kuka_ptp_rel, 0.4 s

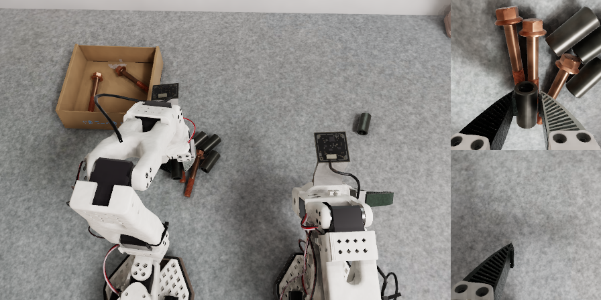R joints -7 -102 91 73 -89, 119 -118 45, 48 3 -88, 2 -100 -2, 111. L joints 0 0 36 53 -74, 170 86 32, -1 0 -100, 11 -99 0, 17. Camera -64 5 566, 44 2 -90, 1 -100 -2

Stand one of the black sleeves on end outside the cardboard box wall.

L: PTP_REL {A1 -16.72, A2 -17.43, A3 18.91, A4 -30.25, A5 -4.28}
L: GRIP(2.6)
